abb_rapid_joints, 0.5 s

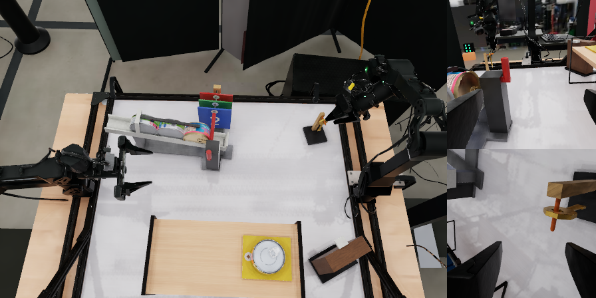R joints -89 88 61 -77 -41 -21, 205 -343 155, -19 65 -73, 22 -70 -68, 50. L joints 6 2 1 -1 3 4, 17 218 193, 6 -100 -3, -100 -6 -7, 80. Camera -303 12 1066, 40 -1 -92, 2 -100 1
T_ROB_R: MoveAbsJ [-88.8,87.5,61.1,-76.7,-40.9,-20.9], vmax, fine, tool0;
T_ROB_R: g_MoveTo 50.5;
T_ROB_L: MoveAbsJ [5.8,1.5,0.5,-0.8,2.8,3.9], vmax, fine, tool0;
T_ROB_L: g_MoveTo 79.8;

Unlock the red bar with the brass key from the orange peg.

T_ROB_R: MoveAbsJ [-90.2,93.5,65.0,-80.0,-40.6,-22.7], vmax, fine, tool0;
T_ROB_R: g_MoveTo 49.6;
